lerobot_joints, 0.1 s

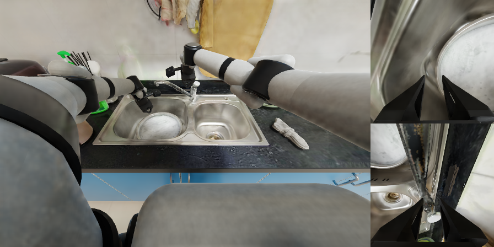R joints -69 -10 -44 -46 -36 32 -73, 688 54 103, 33 5 -94, 94 11 33, 35. L joints -69 30 -77 -50 37 33 -33, 635 295 -39, 34 -3 -94, -74 -63 -25, 37. Torso joints 482. Base. Camera 65 58 426, 70 1 -72, 0 -100 -1
{"right_j1.pos": -69.0, "right_j2.pos": -9.9, "right_j3.pos": -44.1, "right_j4.pos": -46.0, "right_j5.pos": -35.7, "right_j6.pos": 31.6, "right_j7.pos": -73.0, "right_grip.pos": 39, "left_j1.pos": -69.2, "left_j2.pos": 30.4, "left_j3.pos": -76.6, "left_j4.pos": -49.9, "left_j5.pos": 37.0, "left_j6.pos": 32.7, "left_j7.pos": -33.1, "left_grip.pos": 42, "t1.pos": 482.4, "forward.pos": 0.0, "left.pos": 0.0, "turn_left.pos": 0.0}

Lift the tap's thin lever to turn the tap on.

{"right_j1.pos": -68.9, "right_j2.pos": -10.0, "right_j3.pos": -43.9, "right_j4.pos": -45.9, "right_j5.pos": -35.8, "right_j6.pos": 31.6, "right_j7.pos": -73.0, "right_grip.pos": 39, "left_j1.pos": -69.0, "left_j2.pos": 30.4, "left_j3.pos": -76.5, "left_j4.pos": -49.9, "left_j5.pos": 37.0, "left_j6.pos": 32.7, "left_j7.pos": -33.3, "left_grip.pos": 43, "t1.pos": 482.4, "forward.pos": -0.1, "left.pos": 0.0, "turn_left.pos": 0.0}
